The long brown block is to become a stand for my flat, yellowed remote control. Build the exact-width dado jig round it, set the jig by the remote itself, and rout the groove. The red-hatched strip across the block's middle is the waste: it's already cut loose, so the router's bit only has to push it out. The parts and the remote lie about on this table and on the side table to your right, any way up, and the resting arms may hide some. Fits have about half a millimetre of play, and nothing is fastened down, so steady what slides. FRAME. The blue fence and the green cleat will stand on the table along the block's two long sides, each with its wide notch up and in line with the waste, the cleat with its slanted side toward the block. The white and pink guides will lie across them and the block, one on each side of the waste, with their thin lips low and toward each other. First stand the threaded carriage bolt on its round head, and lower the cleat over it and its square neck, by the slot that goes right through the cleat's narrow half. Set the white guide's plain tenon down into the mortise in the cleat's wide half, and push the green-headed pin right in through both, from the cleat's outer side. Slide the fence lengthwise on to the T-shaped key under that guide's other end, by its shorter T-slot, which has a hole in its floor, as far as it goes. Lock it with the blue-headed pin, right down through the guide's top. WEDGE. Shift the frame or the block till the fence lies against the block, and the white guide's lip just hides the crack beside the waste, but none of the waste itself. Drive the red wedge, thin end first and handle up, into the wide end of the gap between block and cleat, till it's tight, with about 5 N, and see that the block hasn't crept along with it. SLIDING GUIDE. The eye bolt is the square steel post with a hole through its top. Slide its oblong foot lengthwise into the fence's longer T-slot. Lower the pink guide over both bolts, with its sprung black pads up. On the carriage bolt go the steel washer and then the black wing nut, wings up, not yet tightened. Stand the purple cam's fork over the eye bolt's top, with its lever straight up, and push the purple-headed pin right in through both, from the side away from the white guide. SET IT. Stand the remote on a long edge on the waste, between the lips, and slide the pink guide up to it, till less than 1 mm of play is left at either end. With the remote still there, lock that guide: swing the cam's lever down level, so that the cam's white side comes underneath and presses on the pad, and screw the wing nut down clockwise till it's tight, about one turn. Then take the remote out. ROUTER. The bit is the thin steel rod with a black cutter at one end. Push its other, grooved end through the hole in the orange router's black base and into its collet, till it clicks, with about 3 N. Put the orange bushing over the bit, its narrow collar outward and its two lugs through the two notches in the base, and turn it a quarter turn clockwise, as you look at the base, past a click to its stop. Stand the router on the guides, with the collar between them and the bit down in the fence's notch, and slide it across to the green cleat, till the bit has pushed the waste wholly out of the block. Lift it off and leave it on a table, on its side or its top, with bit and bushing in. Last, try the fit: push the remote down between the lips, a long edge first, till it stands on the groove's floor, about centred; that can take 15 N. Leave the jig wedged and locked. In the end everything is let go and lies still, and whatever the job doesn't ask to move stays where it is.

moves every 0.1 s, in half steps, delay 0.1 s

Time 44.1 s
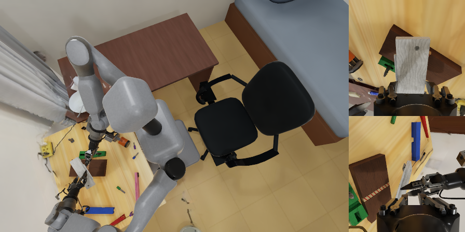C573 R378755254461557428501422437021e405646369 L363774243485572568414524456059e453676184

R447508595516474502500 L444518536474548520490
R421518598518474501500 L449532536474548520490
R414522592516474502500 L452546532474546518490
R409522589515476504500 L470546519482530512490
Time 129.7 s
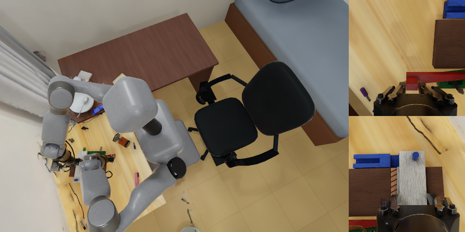C573 R350793251501597475400500498059e386660327 L403789269500597525400500498024e451656202

R503500497
R502500501
R501500504
R502500507
R503502505
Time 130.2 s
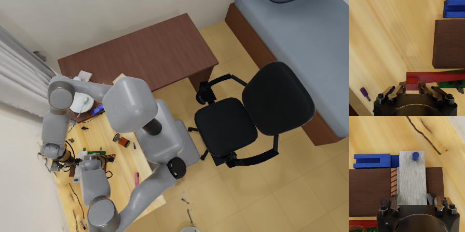C573 R350793251501597474400500498059e386660327 L403789269500597525400500498024e451656202

R501502502
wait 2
R500500494
R501500488
R501500490
R502500492
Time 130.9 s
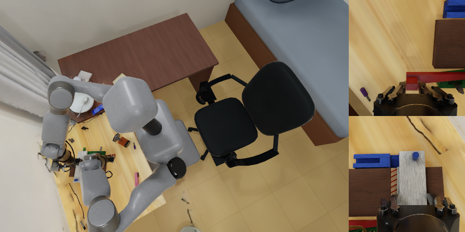C573 R350793251501597474400500498059e386660327 L403789269500597525400500498024e451656202

R502500499
R502500501
R501500504
R502500507
R501500504
hold
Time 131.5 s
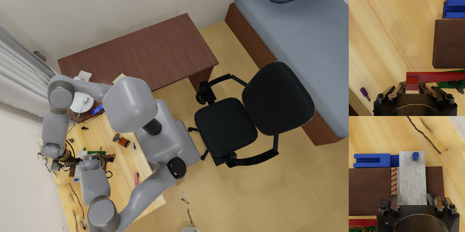C573 R350793251501597474400501498059e386660328 L403789269500597525400500498024e451656202

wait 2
L498502499
L498506499
L498520499e492530477
L500532500e485542471
L501536504
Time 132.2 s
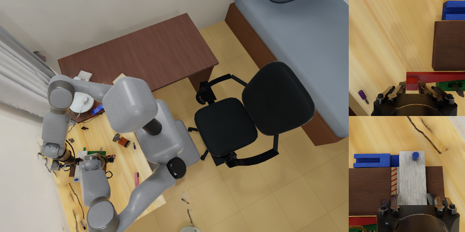C573 R350793251501597474400501498059e386660328 L402792268499597525400500498024e449659200

L501534502
L487522501
L474510497e487528488
L464502496e489530487
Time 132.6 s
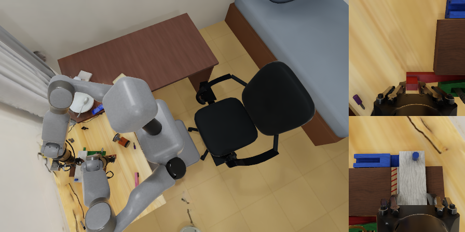C573 R350793251501597474400501498059e386660328 L400797268500597524400500499024e446665198

L462500502
L463500500
L463502500
L473502501e493524490
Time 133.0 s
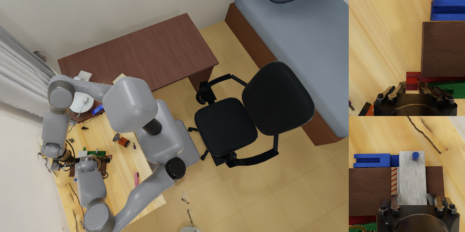C573 R350793251501597474400501498059e386660328 L393797268500597525400500498024e444668198

L484500500e497526482
L489498503
L489500503
L489500501
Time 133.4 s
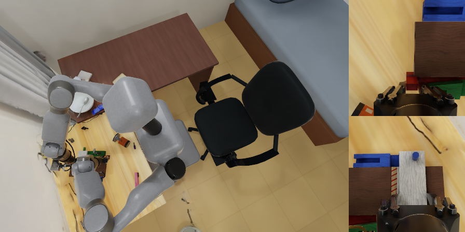C573 R350793251501597474400501498059e386660328 L390797268500597525400500498024e443672196

L489500501e498516493
L487500503e496518491
L482500503
L481500501
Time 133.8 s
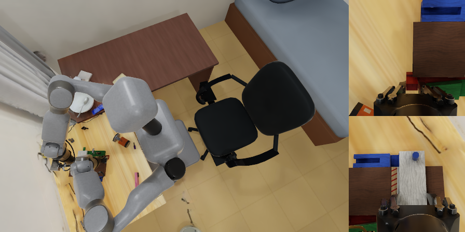C573 R349793252501597474400500498059e386660328 L389797268501597525400501498024e442674196

L482500499
R504500499 L484500500
R506500500 L484500498e499508496
R507500498 L486500498e500508494
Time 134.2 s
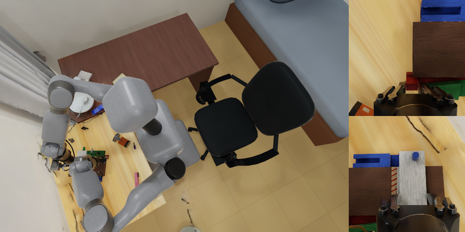C573 R349793252500597474400500498059e386660328 L388797268501597525400502498024e442675196

R507502498 L486500498
R507502498 L486500498
R507500498 L486500498
R507500498 L486500498
R507502498 L486500498
R507502498 L500500500
R507500498 L514500502500500500490
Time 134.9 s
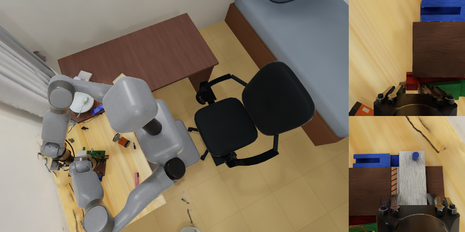C573 R349793252500597474400500498059e386660328 L388797268501597525400502498024e442675195

R507500498 L518498503
R507500498 L522500502500500500490
L524500505
L526498505
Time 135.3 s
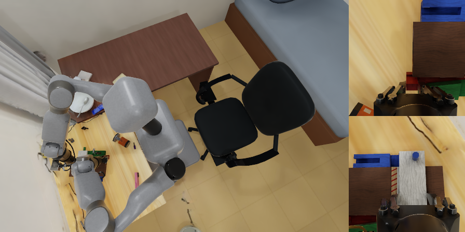C573 R351793251502597474400501498059e386660328 L390798268499597525400500497024e443675194

R496500501 L519498505
R494502500 L515498506
R494502500 L513500506
R494502500 L509500505
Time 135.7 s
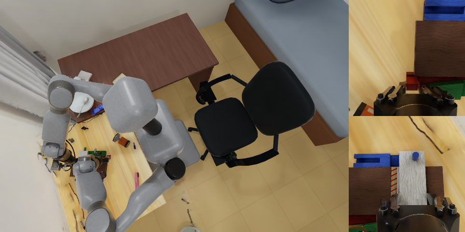C573 R351793251502596474400501498059e387660328 L392797268500597525400500497024e444675193

R493502502 L505500504
R493500502 L505500504
R494502500 L505500504
R494502500 L505500504
R493500502 L505500504
R493502502 L505500504
R494502500 L505500504
R494502500 L503500503
R493502502
R493500502
R494500500
R494502500
R498502493
R504502487501502502490
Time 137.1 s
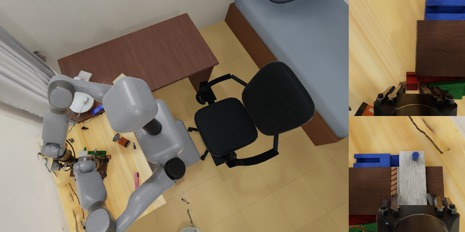C573 R351793251502597474400501498059e387660328 L392797268500597525400501498024e444675193

R504502487
R501500488
R502500492
R503500497
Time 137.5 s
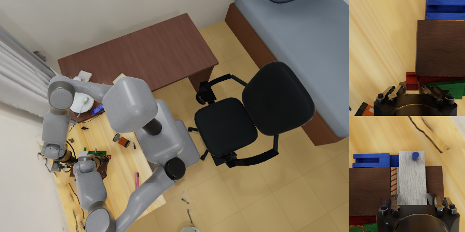C573 R351793251501597476400500499059e387659327 L392797268500597525400501498024e444675193

R502500499
R501500502
hold
hold
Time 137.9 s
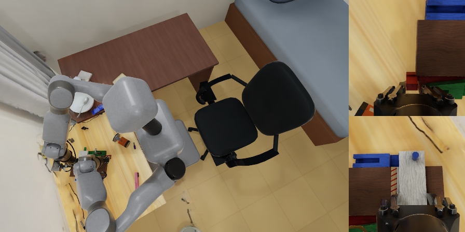C573 R351793251501597475400500499059e387659327 L393797268500597525400501498024e444675193

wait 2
L502500499506502502490
L505500495510504501490
L500500494508502500490
L493502496
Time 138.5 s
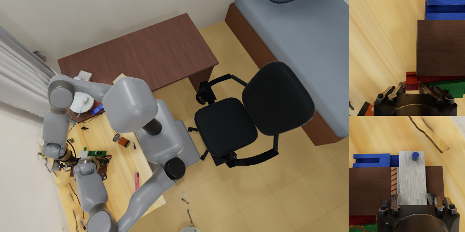C573 R351793252501597475400500499059e387659328 L393797268500596529400500500024e445676191

L487502496
L485502496
L483502495
L483502495
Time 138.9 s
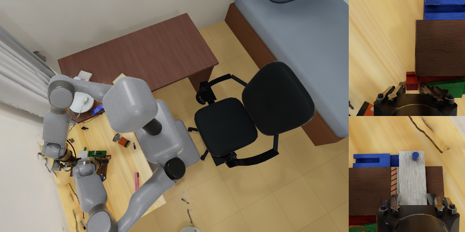C573 R351793252501597475400500499059e387659328 L392797268501595530400501500024e445676191

L480502497
L476502495
L474500495e495516495
L474500495e496518493
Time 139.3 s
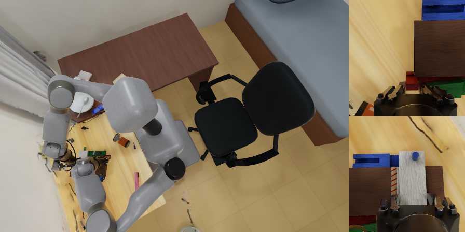C573 R351793252500597475400500499059e387659328 L391797268502595530400502501024e444677192

L478500496
L479500494
L481500495
L481500495
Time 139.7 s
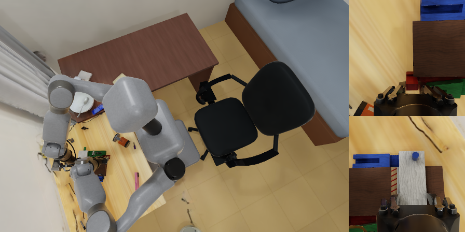C573 R351793252500597475400500499059e387659328 L391797268503595530400502501025e444678191

L481500495
L481500495
L481500495
L481500495
L497500497
L512500501499498502490
L516498502
L518498501498498499490
L516500500
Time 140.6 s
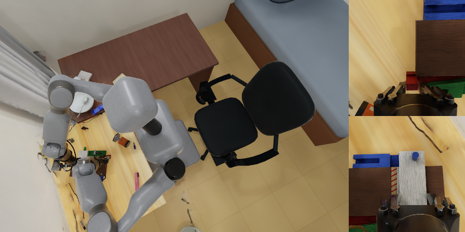C573 R351793252500597475400500499059e387659328 L392797269501595530400501500024e445678190

L515500498498498501490
L507500496
L501500496
L497500495
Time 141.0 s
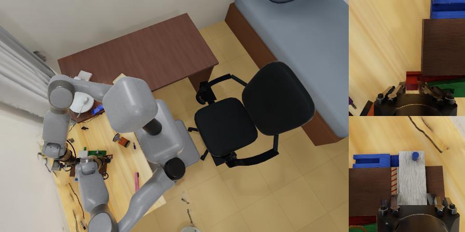C573 R351793252500597475400500499059e387659328 L395797269501596529400501500024e446677189

L497498495
L497498495
L497500497
L495500496
L495500496
L495500496
L495500496
L495500496
L497500497
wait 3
R498500493
R497500487
